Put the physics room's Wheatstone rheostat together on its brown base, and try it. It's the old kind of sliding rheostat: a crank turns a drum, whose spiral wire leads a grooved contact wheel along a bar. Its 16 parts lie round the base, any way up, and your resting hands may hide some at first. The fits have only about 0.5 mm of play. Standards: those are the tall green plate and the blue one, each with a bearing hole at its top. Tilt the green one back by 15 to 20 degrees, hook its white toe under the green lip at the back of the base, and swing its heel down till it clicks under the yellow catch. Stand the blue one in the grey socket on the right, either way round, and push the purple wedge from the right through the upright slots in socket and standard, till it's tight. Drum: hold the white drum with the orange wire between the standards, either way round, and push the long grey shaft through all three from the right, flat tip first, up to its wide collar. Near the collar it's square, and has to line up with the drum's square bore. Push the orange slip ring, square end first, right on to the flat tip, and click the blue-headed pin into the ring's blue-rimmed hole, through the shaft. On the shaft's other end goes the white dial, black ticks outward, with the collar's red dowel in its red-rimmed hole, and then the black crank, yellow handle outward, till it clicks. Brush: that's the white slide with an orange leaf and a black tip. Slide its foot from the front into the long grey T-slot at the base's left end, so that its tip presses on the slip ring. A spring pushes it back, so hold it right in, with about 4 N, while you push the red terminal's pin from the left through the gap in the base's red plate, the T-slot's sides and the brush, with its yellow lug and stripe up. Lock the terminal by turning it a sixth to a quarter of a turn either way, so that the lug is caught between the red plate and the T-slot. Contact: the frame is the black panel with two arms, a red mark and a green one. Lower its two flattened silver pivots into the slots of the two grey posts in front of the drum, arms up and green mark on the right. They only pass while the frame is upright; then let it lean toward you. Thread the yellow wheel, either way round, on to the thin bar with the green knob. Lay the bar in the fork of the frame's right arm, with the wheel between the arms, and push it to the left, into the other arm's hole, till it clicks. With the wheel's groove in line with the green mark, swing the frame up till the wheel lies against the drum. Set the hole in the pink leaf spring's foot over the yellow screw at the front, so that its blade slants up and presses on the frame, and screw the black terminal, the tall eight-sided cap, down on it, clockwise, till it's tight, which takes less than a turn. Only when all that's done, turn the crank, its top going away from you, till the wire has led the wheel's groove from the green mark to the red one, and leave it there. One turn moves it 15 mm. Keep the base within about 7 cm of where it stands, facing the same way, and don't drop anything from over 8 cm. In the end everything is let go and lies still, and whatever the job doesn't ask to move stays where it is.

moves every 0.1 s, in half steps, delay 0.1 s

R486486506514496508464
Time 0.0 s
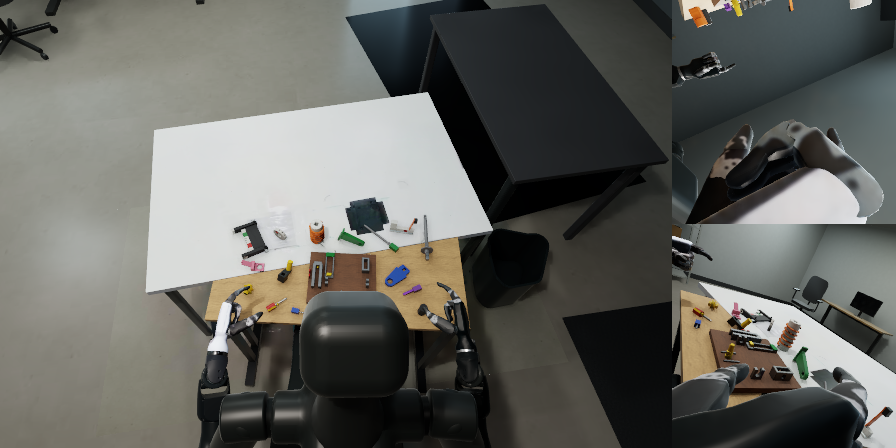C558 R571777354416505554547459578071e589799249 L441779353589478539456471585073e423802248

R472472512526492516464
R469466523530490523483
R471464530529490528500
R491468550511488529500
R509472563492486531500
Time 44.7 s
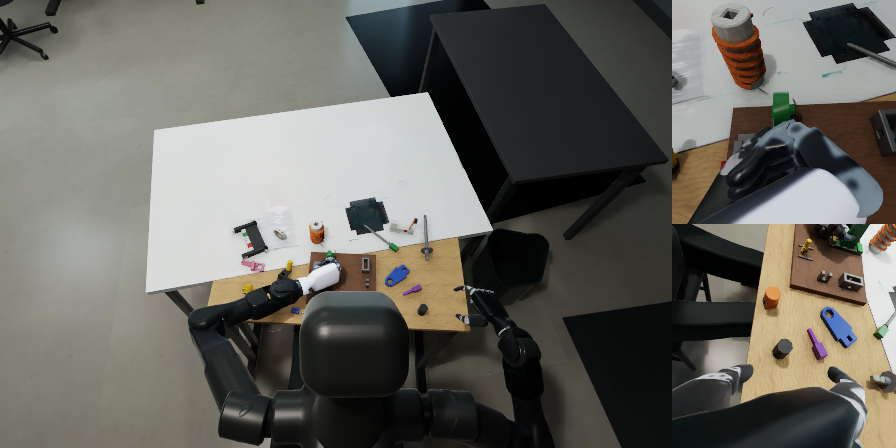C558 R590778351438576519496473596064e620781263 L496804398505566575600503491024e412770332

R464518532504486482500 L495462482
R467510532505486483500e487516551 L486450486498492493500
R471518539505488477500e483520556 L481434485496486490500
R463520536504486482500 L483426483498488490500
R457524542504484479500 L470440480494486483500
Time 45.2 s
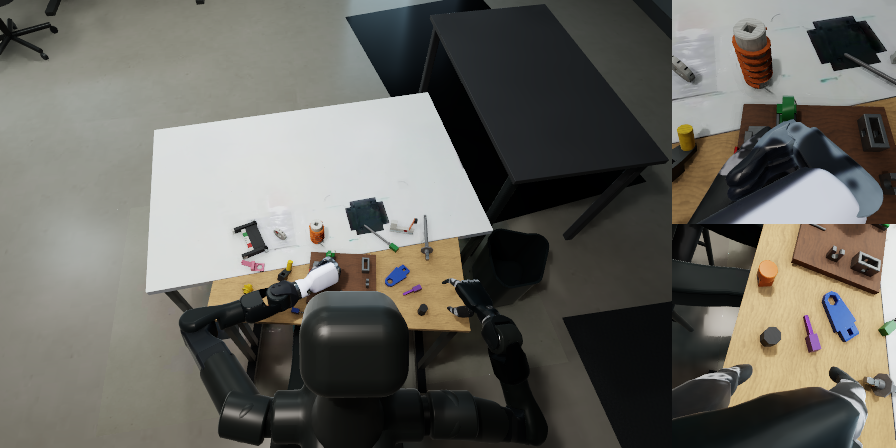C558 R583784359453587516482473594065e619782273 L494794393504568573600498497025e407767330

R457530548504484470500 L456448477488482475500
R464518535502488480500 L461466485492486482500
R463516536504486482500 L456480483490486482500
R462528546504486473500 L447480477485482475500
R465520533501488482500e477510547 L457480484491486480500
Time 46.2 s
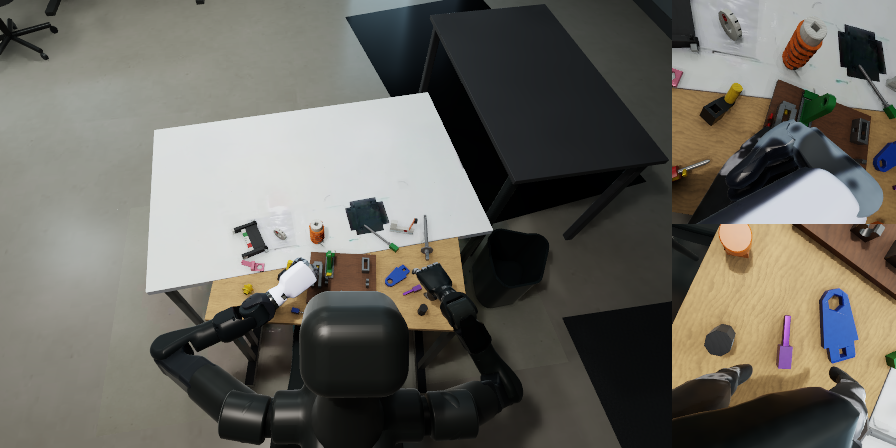C558 R569799376489599513454484587065e610786296 L477783382516580558591466522025e392768312

R465520533502488480500 L460484481490488482500
R458520535501486482500e483488550 L454484484488488483500e480512448
R460528545504486473500e480484558 L449478479484484476500e480516440
R470518538504490479500 L460484481488488480500
R467512535504488482500 L457492481485488483500
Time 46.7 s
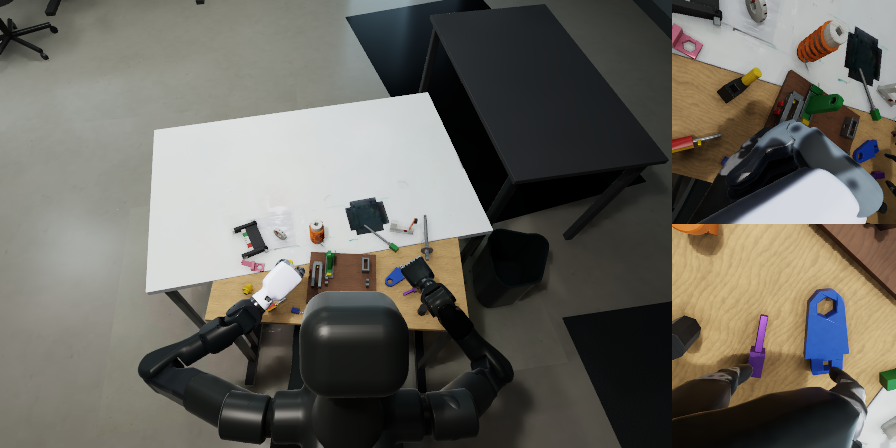C558 R561808384508599512444495582066e606785306 L467779376525583550582454535025e387769302

R466522539502486477500 L450480483480484478500
R468530536501488482500 L440468482477480475500e478492451
R472526529503492489500 L439468480477480478500e482496450
R486512517503496494500 L440474479475480477500
R490504507 L441478477475480477500
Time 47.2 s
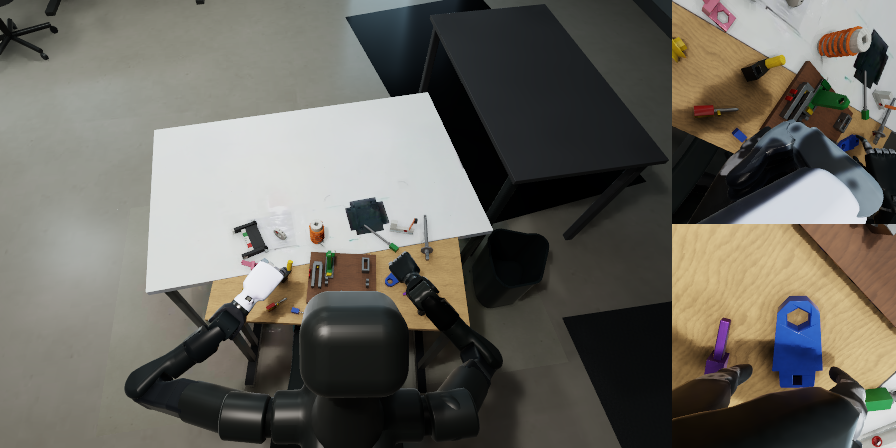C558 R557814390520597514438502579066e601784313 L456774371538586535566448555025e383767292

R493496504 L437474479475480479500e482486452
R496496504e506490508 L437474479475480479500e486492454
R497496503e507490507 L440482476475480477500
R500494503 L441492472474478478500
R502494504 L436500472475476479500e493496444
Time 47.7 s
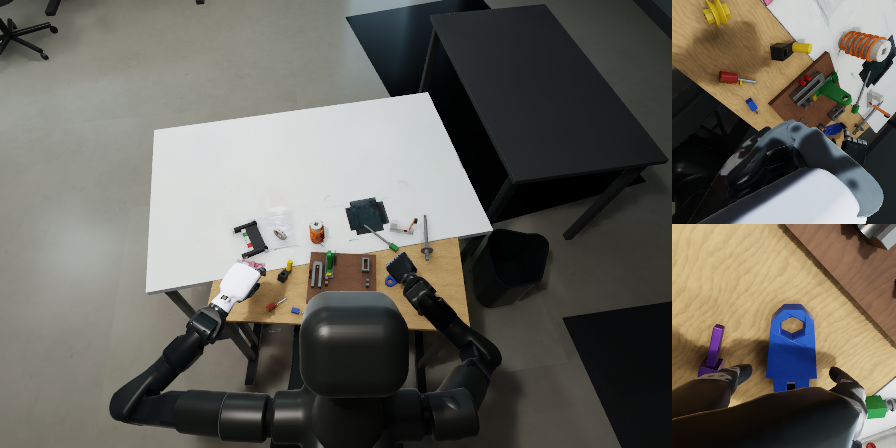C558 R556814390520597515437502578066e601784314 L445769366551583523547451573025e379764282

L437504468475478479500e499508441
L438510466473478477500
L443516467474478478500
L457512481484484488500
L463510484486486489500e509516470
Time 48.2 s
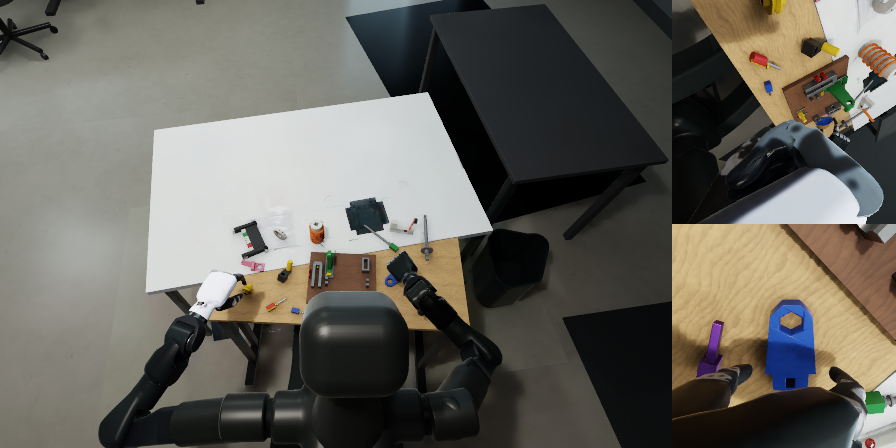C558 R556813391520597515437501578066e601784314 L433769358563576516527460587025e378763270

L466506484486486486500e512522476
L467502488488484486500
L473506491490488488500
Re507492504 L476504494493490490500
Re507490504 L476504496493490490500
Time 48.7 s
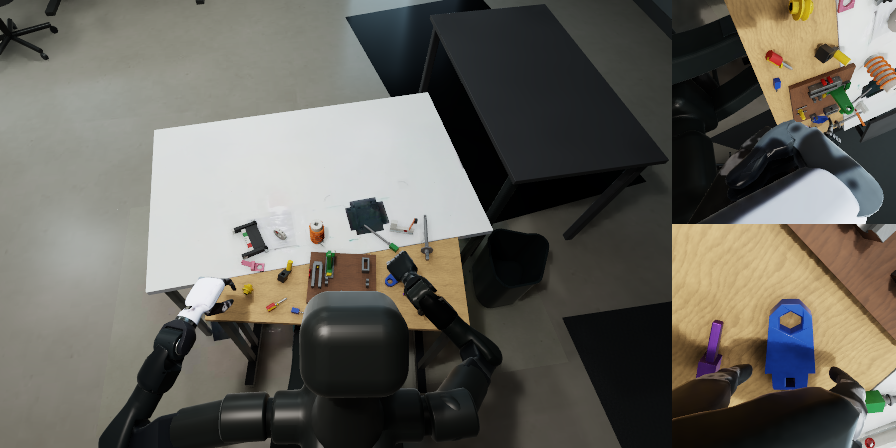C558 R556813391520597515437501578066e601783314 L426770355568572514515467593025e379765264

L479504496493490490500e514524491
L479502499496488490500e515530493
L480500500497488489500
L484500499497490492500
L489500500498494496500
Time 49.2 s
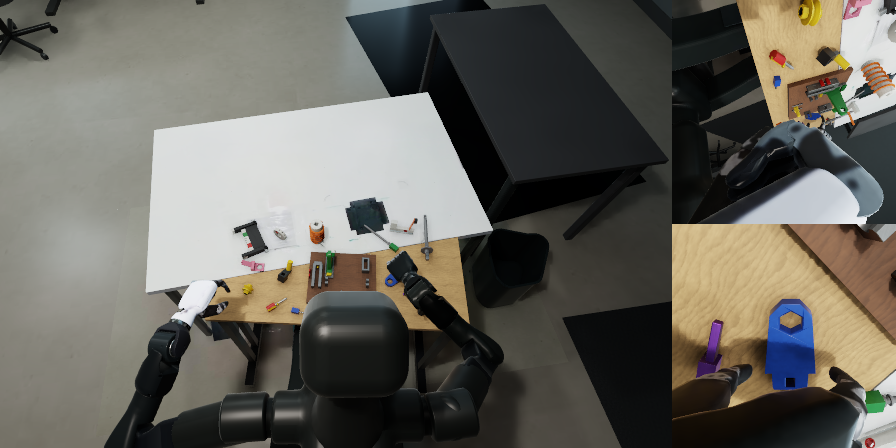C558 R556813391520597515437501578066e602782315 L422771354572567515507470595025e381768262

L494498500
L496498502
L497498503
L497498503
L497498503
L497498503
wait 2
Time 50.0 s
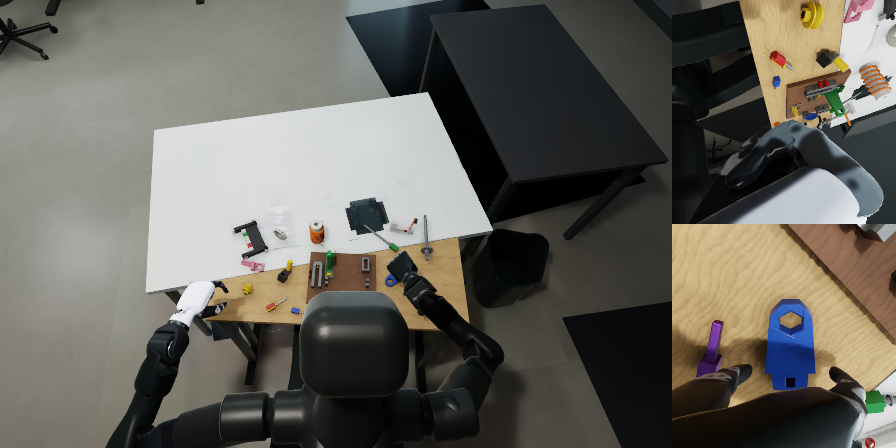C558 R556813391520597515437501578066e602782315 L422772354573567516506471596025e381768261

hold
R503506503
R506510506501500499500
R507508504
R504510501
R504514501
R504512501
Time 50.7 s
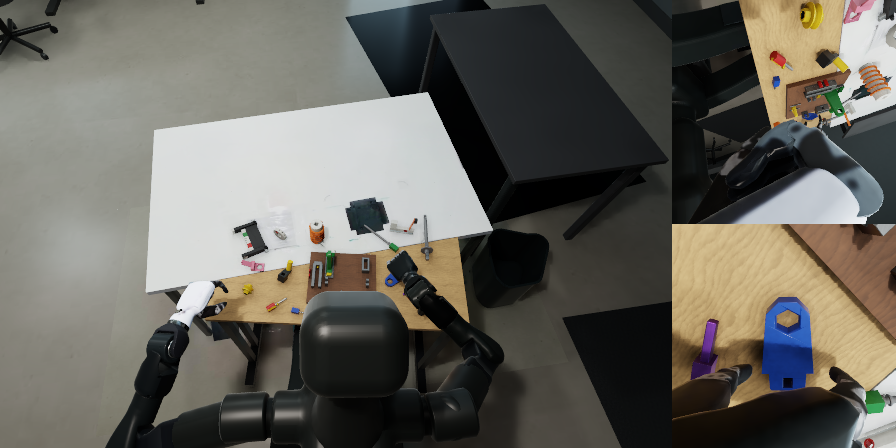C558 R556814392520597516437500578066e602782315 L422771354573567516506471596025e381768261

R504508498
R503504497
R501504499
R501504499
R501504499
R503504497
hold
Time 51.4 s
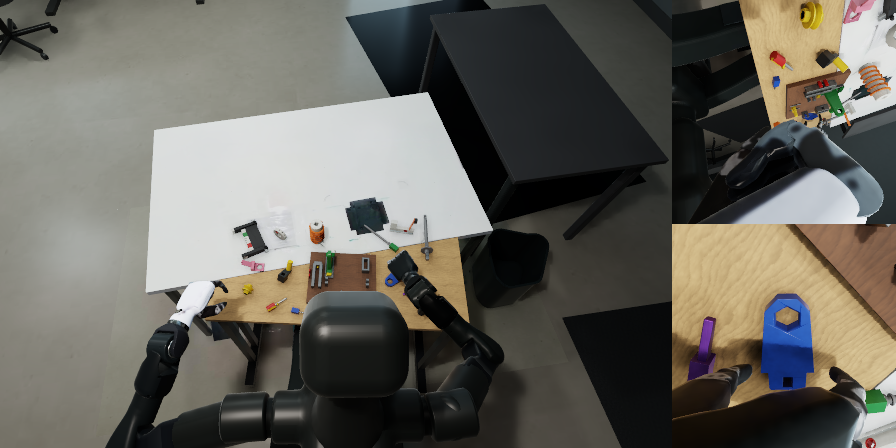C558 R557815392520597516437500578066e602782315 L422771354573567516506471596025e381768261

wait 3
R500502500
R500506500
R500508500
R500510500
R497510500
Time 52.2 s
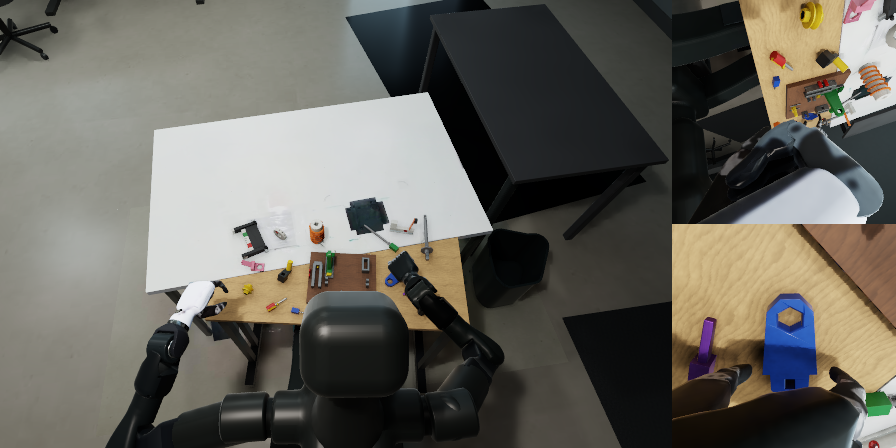C558 R557816392521596516437501578066e602783314 L422771354573567516506471596025e381768261

R497510500
R497508500
R499508499
R499508499
R499510499
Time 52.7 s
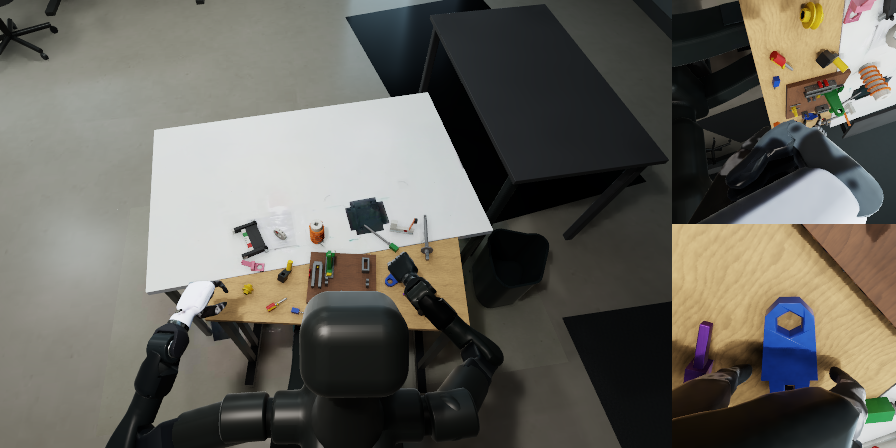C558 R557817392521596516437501578066e602783314 L422771354573567516506471596025e381768261

R499512499
R500500500
R500500500500500500500
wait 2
R500500497
R500498494497500500500
R498498496
R497498497
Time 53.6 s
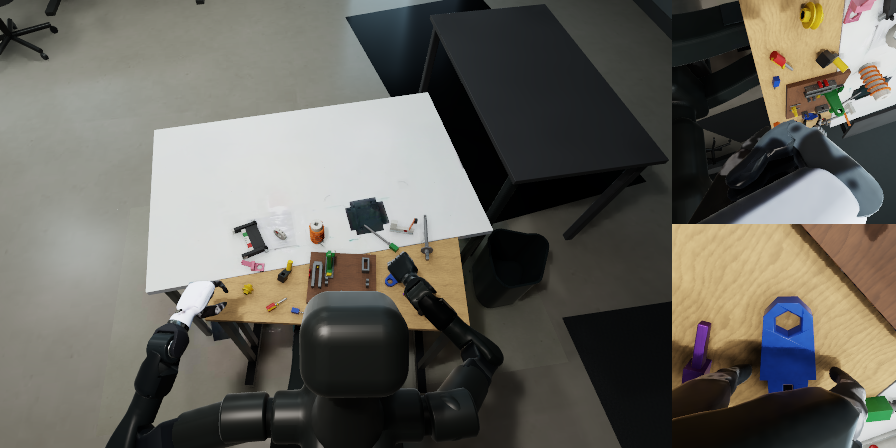C558 R557817392521596517437500578066e602783314 L422771354573567516506471596025e381768261

hold
hold
hold
hold
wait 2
R500500500500500500460
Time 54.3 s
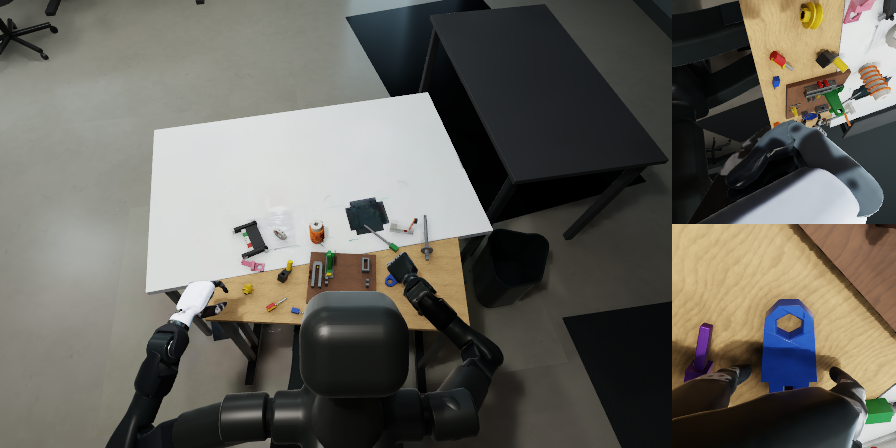C558 R557817392521597516437500578066e602783314 L422771354573567516505471596025e381768261

R500500500500500500460
R500500500500500500460
R500500500500500500460
R500500500500500500460
R500500500500500500460
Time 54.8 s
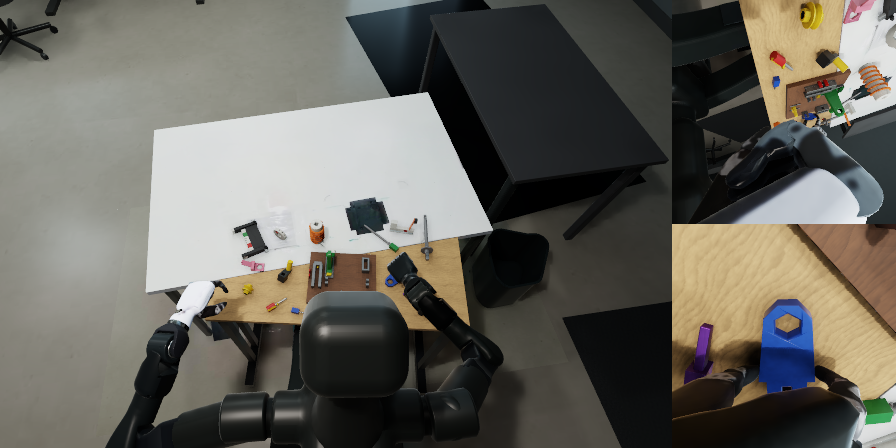C558 R557817392521597516437500578047e602783314 L422771354573567516505471596025e381768261

R500488500
R500476500
R499468501
R500462506
R500460506
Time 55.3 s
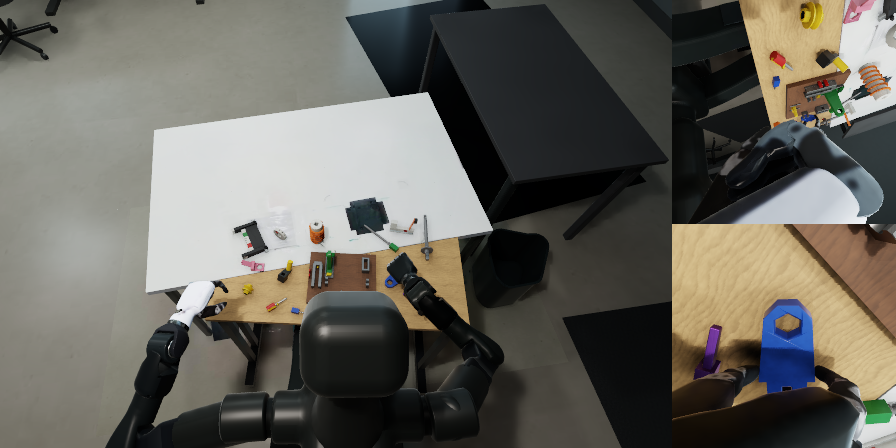C558 R556815390521597514437502577047e602783314 L422771354573567516505471596025e381768261

R502458507
R502470507
R502482507
R502492504
R502494504
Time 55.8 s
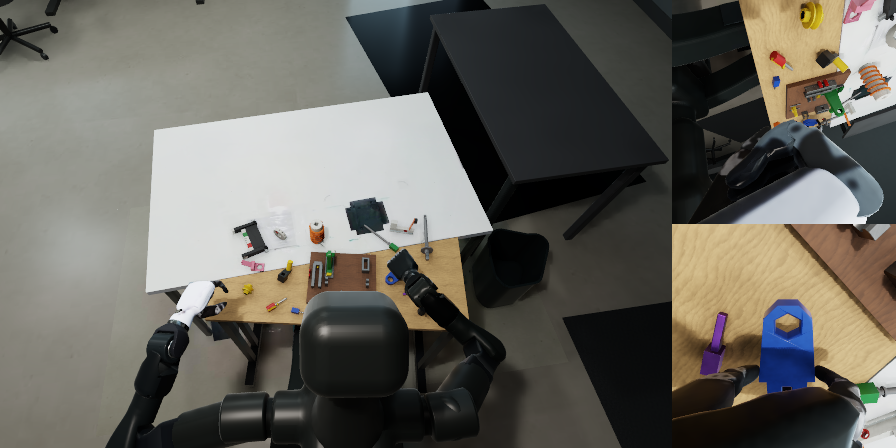C558 R556810391521597515436502577047e603780316 L422771354573567516505471596025e381768261

R502496504
hold
hold
hold
R492478503492504514490
R483458503485510527490
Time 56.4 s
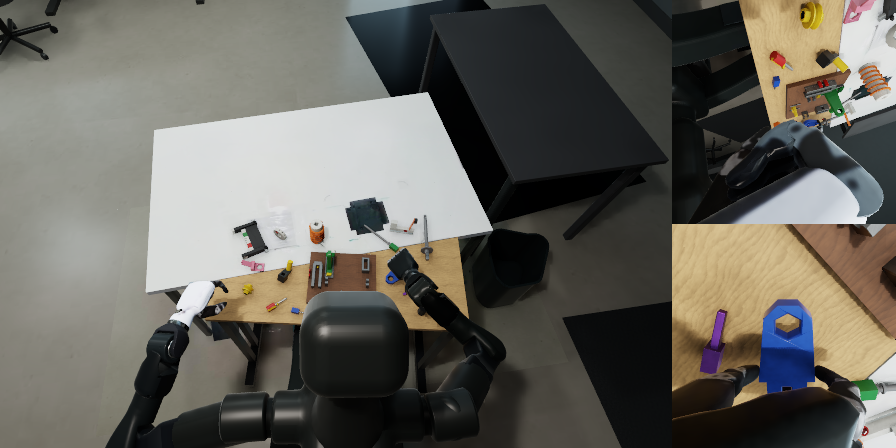C558 R555809390517598512437502577047e602780317 L422771354573567516505471596025e381768261

R479450510488518530490
R473462508491524530490
R463476501491526530490
R459484497491526530490
R459486497494524530490
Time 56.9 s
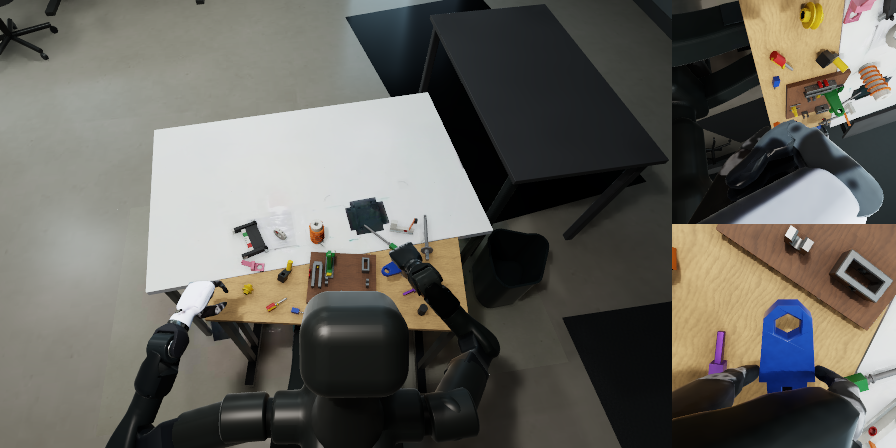C558 R552801391496600502453497588047e598780320 L422771354573567516505471596025e381768261

R460486498495524531490
R465490499495522534490
R469496501494520536490e437546482
R477502503494514538490e436550475
R473508502493510543490
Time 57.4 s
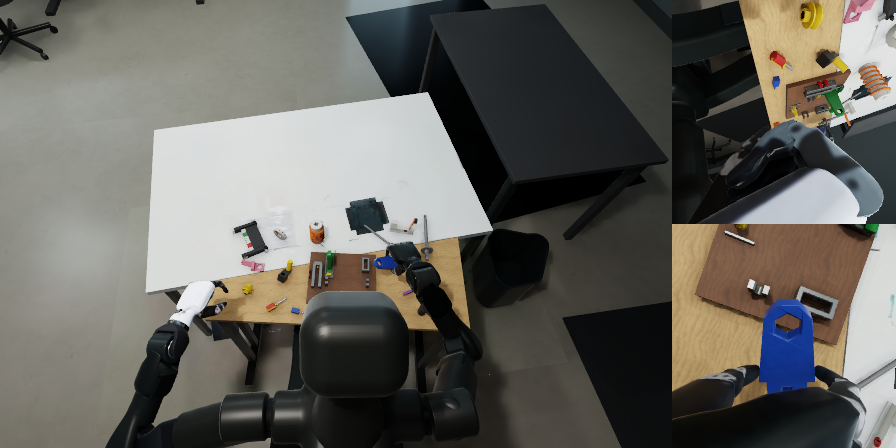C558 R545796393469595502473489596047e589786320 L422771354573567516505471596025e381768261

R477512503490510543490
R485510507491510541490
R486508509492510540490e453528480
R487508507492510540490e447528480
R475508501491508541490
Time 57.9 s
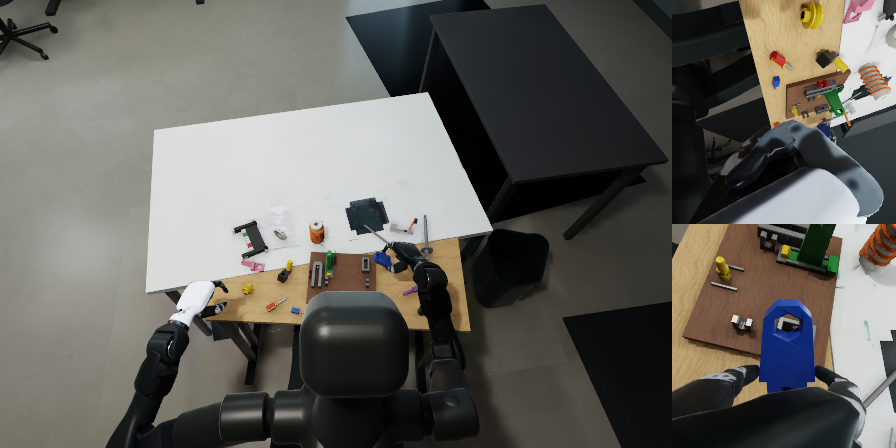C558 R542796395439579501485488598047e580793316 L422771354573567516505471596025e381768261

R470506499491510541490
R467504497490510540490
R464502494487510540490
R460500492487510540490e429518485
R459500494487512540490e419516484
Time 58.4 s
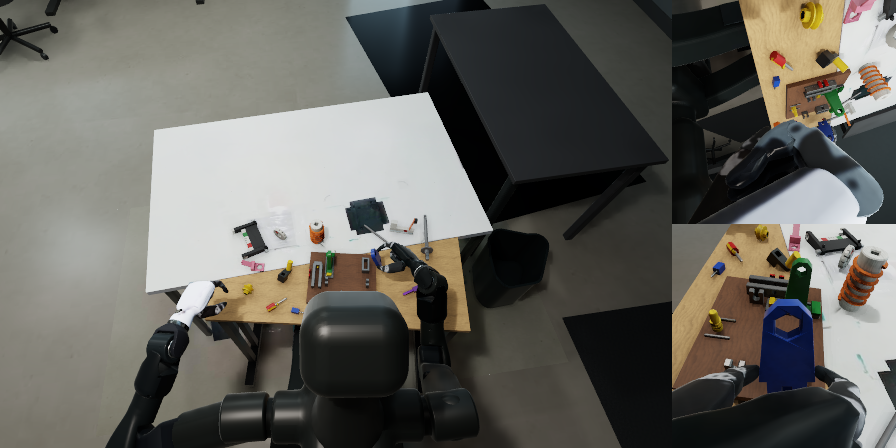C558 R536795396416554502497492600047e569797313 L422771354573567516505471596025e381768261

R455502501488510538490
R458506507490506534490
R468506511491504527490
R482512508493504516490
R489514506496502507490
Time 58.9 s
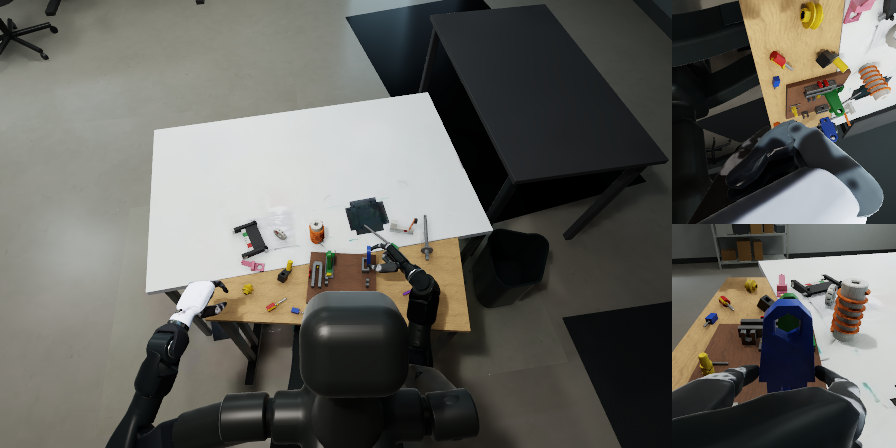C558 R529796397405531505505501600047e557799311 L422771354573567516505471596026e381768261

R493514504
R494516503500500503490e482500499
R494514503e482500499
R493512502
R494508500
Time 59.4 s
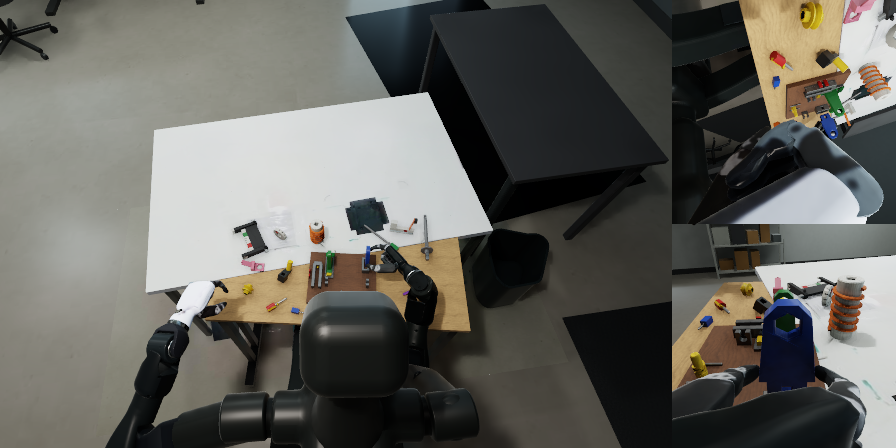C558 R528799398404528505506502600047e554799311 L422771354573567516505471596026e381768261

R497502500
hold
hold
R499506499503500503490
R499510499506502503490
R500512497
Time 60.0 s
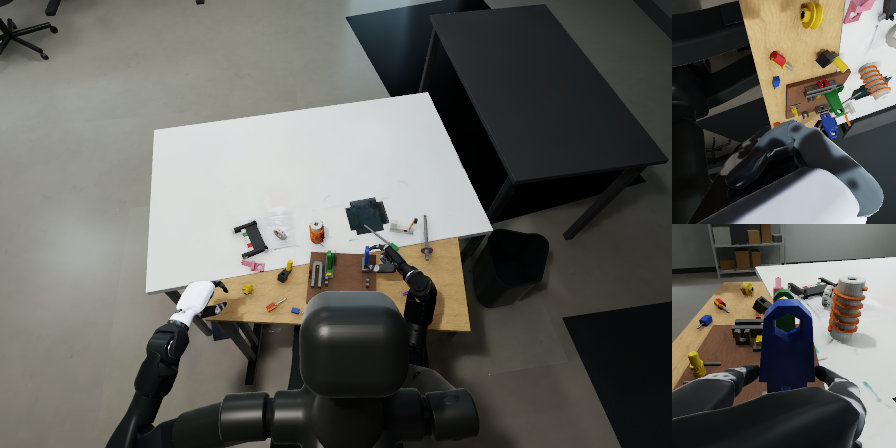C558 R528799398404527506506500600047e554799311 L422771354573567516505471596026e381768261

R498510496
R500506497
hold
hold
R501502496
R500502494503500503490
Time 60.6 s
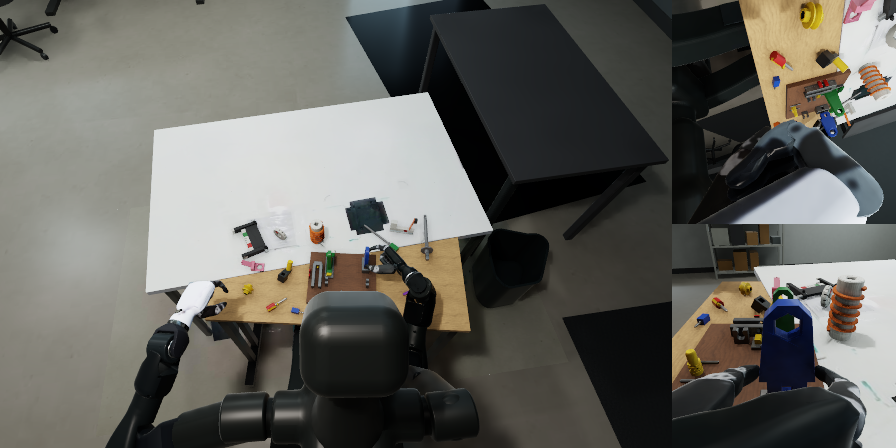C558 R528800398404527507507500600047e553799310 L422771354573567516505471596026e381768261

R501506496
R500508497
R500510500
R500508500
R500508500
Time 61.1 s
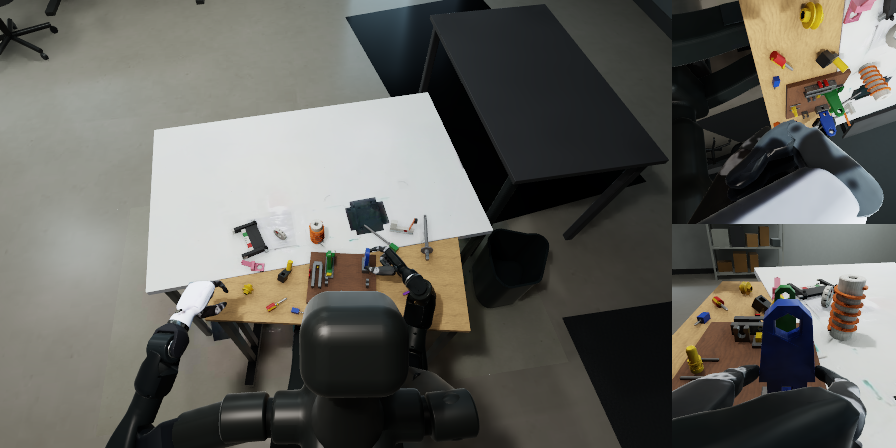C558 R528801398404525507507498600047e553800309 L422771354573567516505471596026e381768261

R500508500
R500510500
R500512500
R500516500
R500500500500500500490
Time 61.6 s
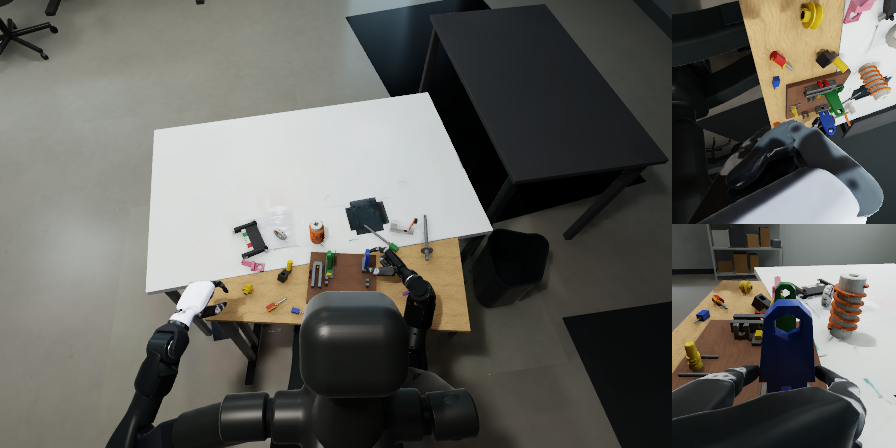C558 R528802398403525507507497600047e553800308 L422771354573567516505471596026e381768261

R500500500
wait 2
R499504501494506497490
R497506503491510495490
R497504503494510494490
R493504502497510500490
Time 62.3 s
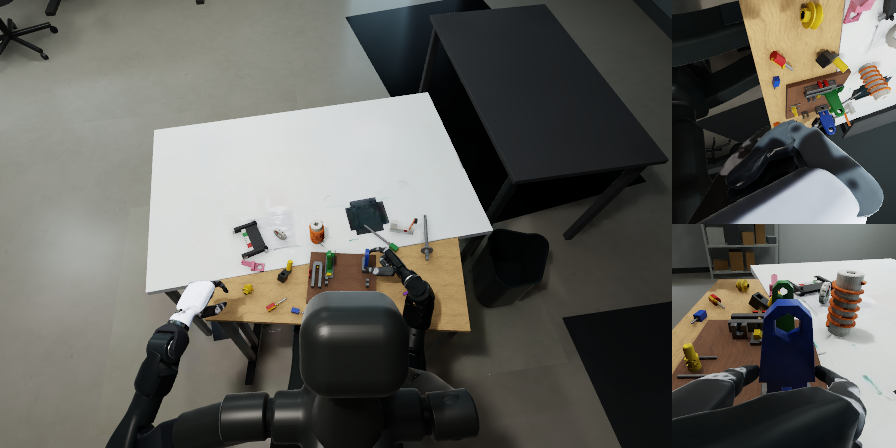C558 R528802398404527510510499599047e552800308 L422771354573567516505471596026e381768261

R492506503499508501490
R492506506
R495506509497500500490
R497506511
R502508510497494500490
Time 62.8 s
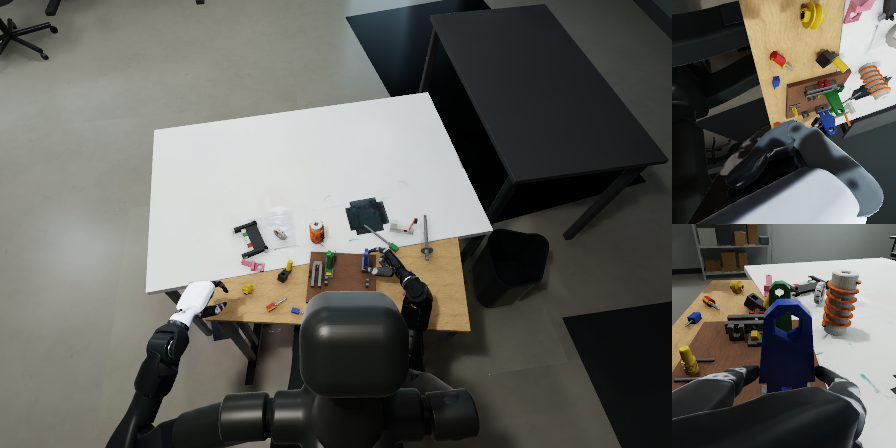C558 R527802398404526512512499599047e550800307 L422771354573567516505471596026e381768261

R506506508497492500490
R510504504497492497490
R511500500500492497490
R508498497503492497490
R503500494503492497490
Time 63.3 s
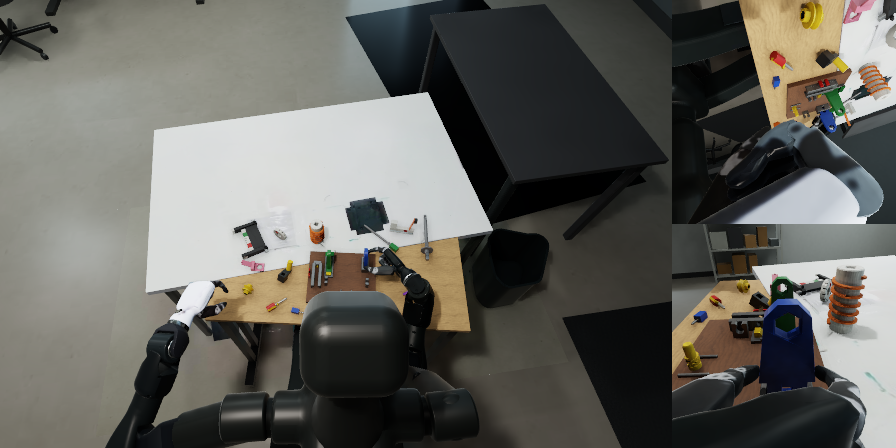C558 R527804399403525506507502600047e553799310 L422771354573567516505471596026e381768261

R500504494501494499490
R494506494
R491508497500498497490
R487508502501502499490
R496508502501504499490
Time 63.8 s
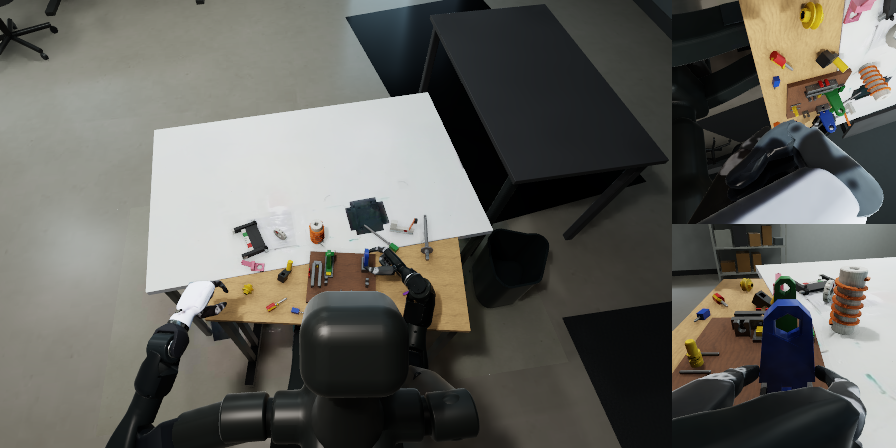C558 R527804399404526505506501600047e554799310 L422771354573567516505471596026e381768261

R503506500499506499490
R504504498
hold
R501504499
R500508500
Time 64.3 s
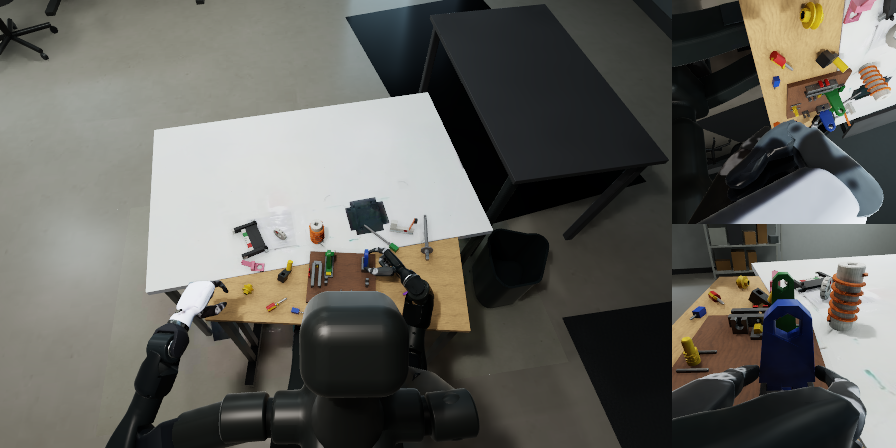C558 R527805399404526507508501600047e553800309 L422771354573567516505471596026e381768261

R500510500
R500500500
hold
hold
hold
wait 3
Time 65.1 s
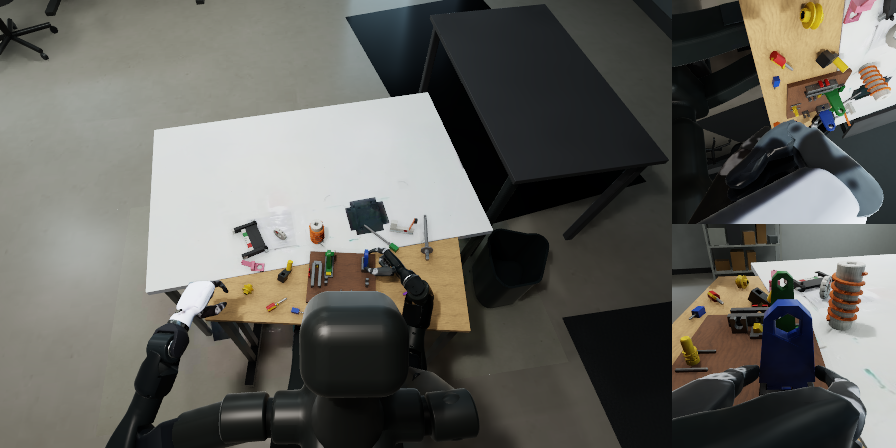C558 R527805399404526508508501600047e553800309 L422771354573567516505471596026e381768261

hold
R500502500500504500490
R500506500500510500490
R499510499501504501490
R500516500500494503490
R507520498496482502490
R511518500493482499490
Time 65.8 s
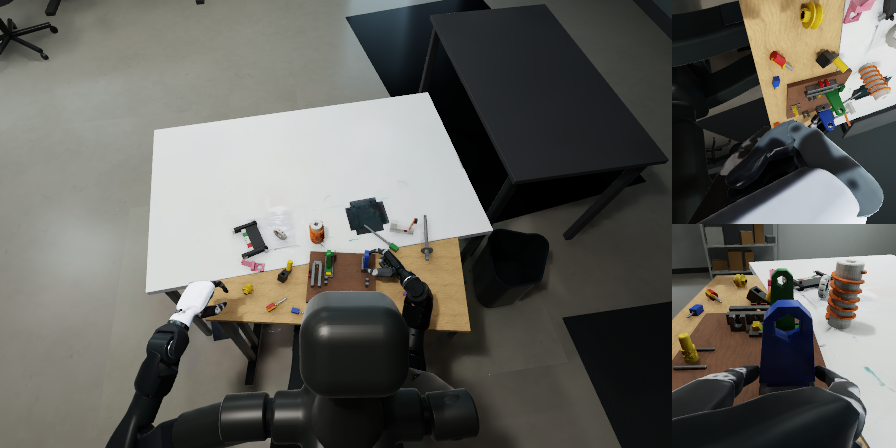C558 R528807398403525507507500600047e553800308 L422771354573567516505471596026e381768261

R513516501496490493490
R508516500501498493490
R506522494500508494490
R504528487496514496490
R502534483491520497490
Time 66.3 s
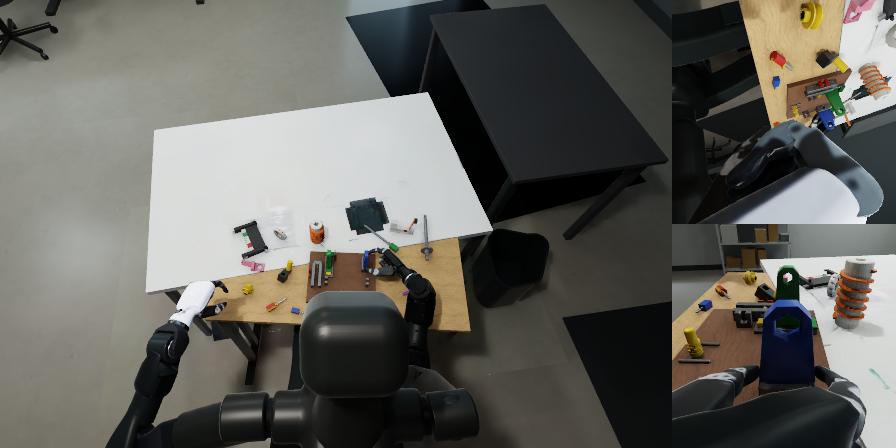C558 R528807399404528505505499600047e554799309 L422771354573567516505471596026e381768261

R501538482489518500490
R501538482490510502490
R502542486490504502490
R507548490489502500490
R507554487489502500490
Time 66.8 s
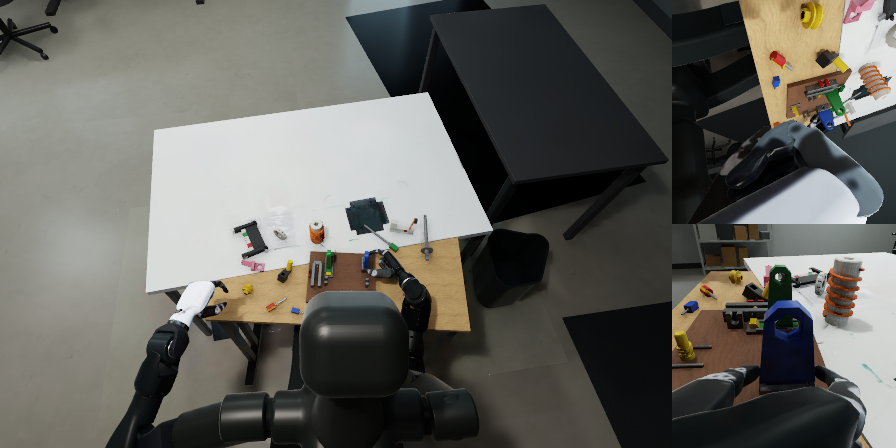C558 R527807398405527512512498599047e551801306 L422771354573567516505471596026e381768261

R500500500500500500490
R500500500
R501506499
R501506499
R501506499
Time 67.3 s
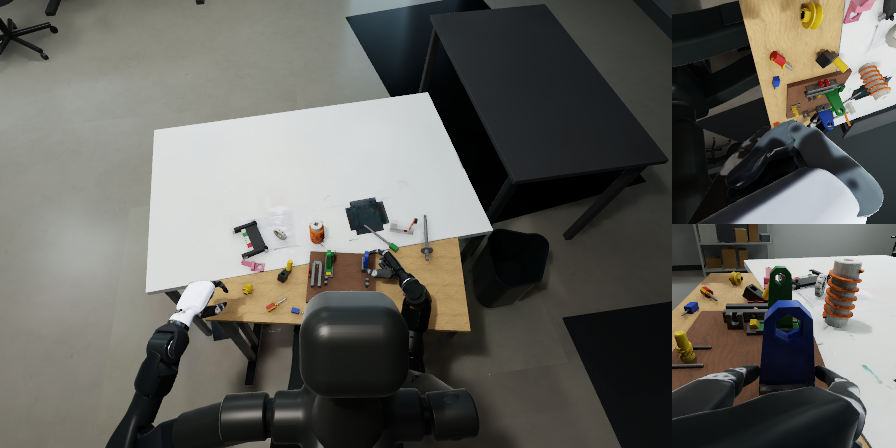C558 R527807398404527512512498599047e551801306 L422771354573567516505471596026e381768261

R501506499
R501506499
R501506499
R500506500
R500506500
R501506499
R501504499
R500504500499500501528
R500504500499500501528
R499504499500500500519
R499492501504498501505
R499490501
R499490501
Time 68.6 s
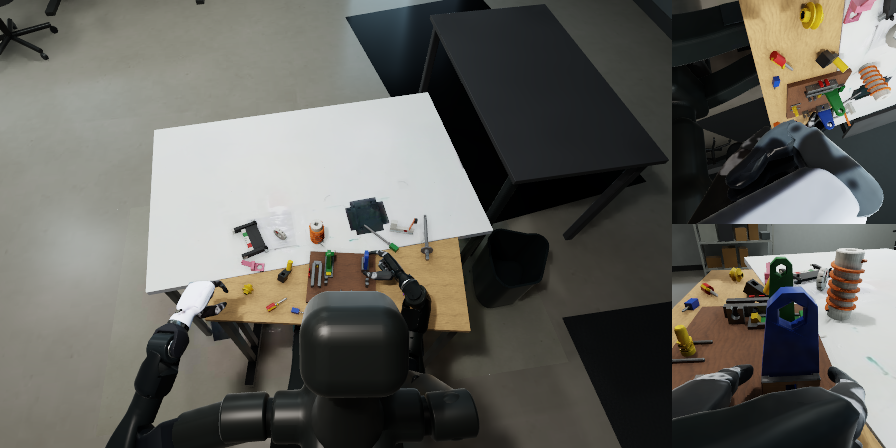C558 R527809398405527512512500599064e551801306 L422771354573567516505471596026e381768261

R499492501
R518490498
R537486496501498499500
R562486490503492489500
R576486484504484484500
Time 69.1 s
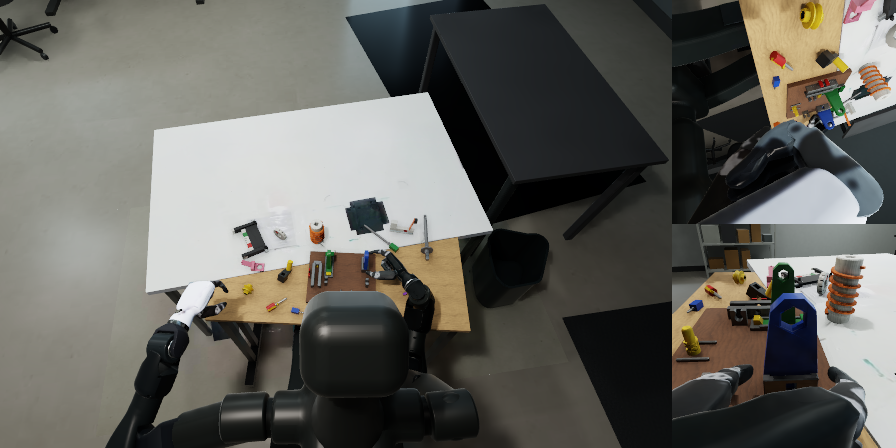C558 R531807397404527510510499600064e554801306 L422771354573567516505471596026e381768261

R566490488504488484500
R569494486504486482466
R570492478504480479466
R565494481504484482482e592486499
R570502484504484479500e603482496
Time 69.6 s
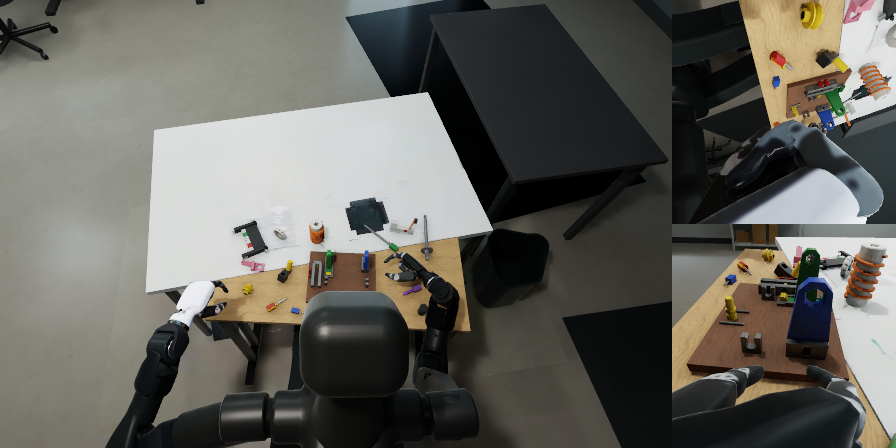C558 R545805392408538497495496600036e570799308 L422771354573567516505471596026e381768261

R577516477501482473500
R574522480498486476500
R572520480498486479500e590468492
R567520479498484479500e595462491
R572524477497486475500
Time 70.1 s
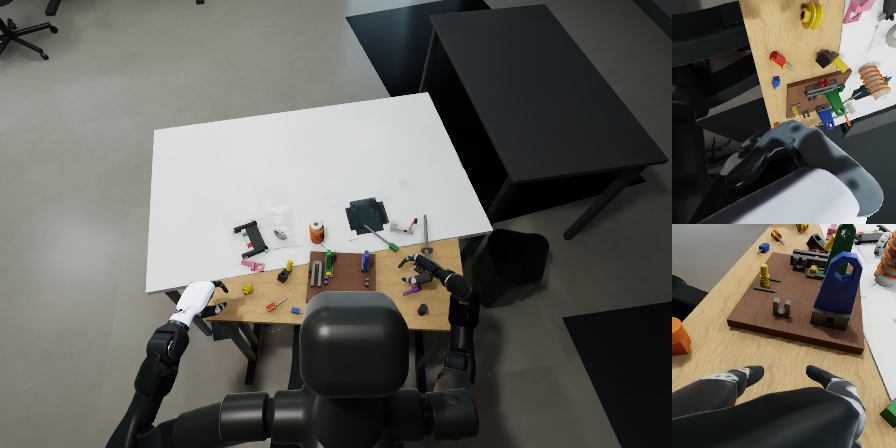C558 R557806387416552484479496598036e589794307 L422771354573567516505471596026e381768261

R569520483497492480500
R551514485498492484500
R535514486497492489500e555470489
R527512489498494493500e555468489
R531512491498498490500
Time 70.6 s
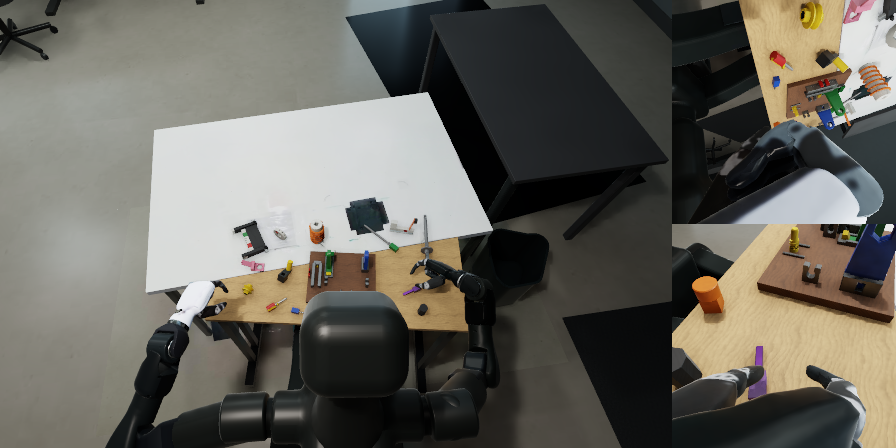C558 R568811383425561476470500595036e602788306 L422771354573567516505471596026e381768261

R527510492500498492500
R518510492501496493500
R514512491500496494500e528480494
R514514491500496494500e531478494
R522514491500496492500
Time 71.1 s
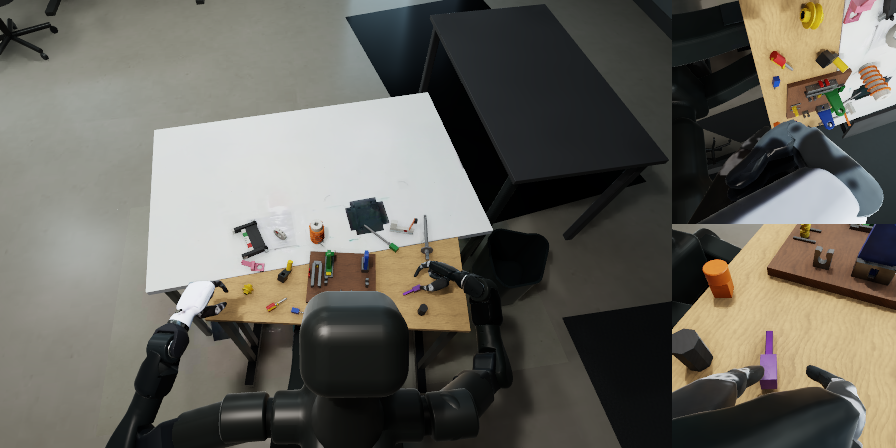C558 R571812383428565475468500595036e607785305 L422771354573567516505471596026e381768261

R517508494
R507504496
R503504497
R503504497
hold
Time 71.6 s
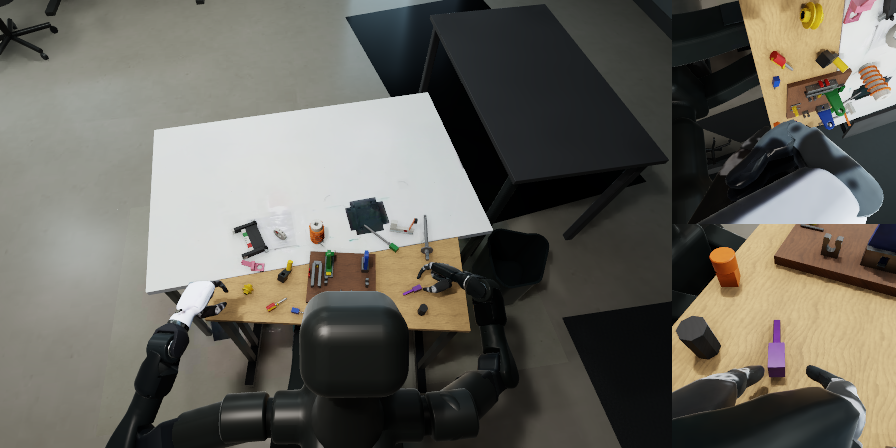C558 R574813382430567475466501594036e610783304 L422771354573567516505471596026e381768261

R497510494
R493514490501498499500
R491518489
R491516489500496497500
R488514492e507496496
